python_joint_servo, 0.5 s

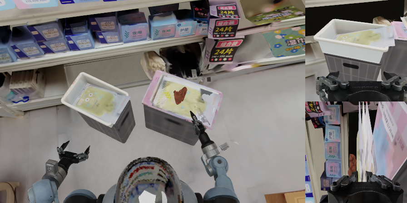R joints -86 70 32 100 102 -20 -19, 455 -212 519, 92 38 0, 0 -1 -100, 18. L joints 108 -79 -73 -135 -16 34 42, 293 339 562, 78 -21 -60, -24 -97 2, 104. Camera 26 -8 1676, 40 0 -92, -1 -100 0
right.servo_j([-1.502, 1.227, 0.557, 1.747, 1.780, -0.345, -0.329])
right.gripper.move(0.018)
left.servo_j([1.890, -1.387, -1.279, -2.350, -0.273, 0.599, 0.741])
left.gripper.move(0.104)

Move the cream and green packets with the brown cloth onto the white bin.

right.servo_j([-1.531, 1.228, 0.581, 1.883, 1.822, -0.332, -0.218])
right.gripper.move(0.000)
